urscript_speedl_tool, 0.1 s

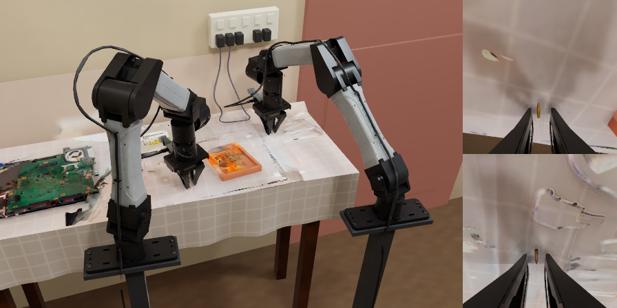R 123 806 1255, 1 100 0, 89 -1 46, 21. L -112 803 992, 4 100 0, 83 -3 55, 21. Camera 819, 0 58 81, 100 0 0

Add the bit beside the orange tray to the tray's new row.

speedl(in_tool([-0.008, -0.001, 0.025, 0.01, -0.08, 0.00]), a=5) # right
rq_move(200) # right
speedl(in_tool([-0.004, -0.011, 0.023, 0.05, -0.09, -0.01]), a=5) # left
rq_move(200) # left
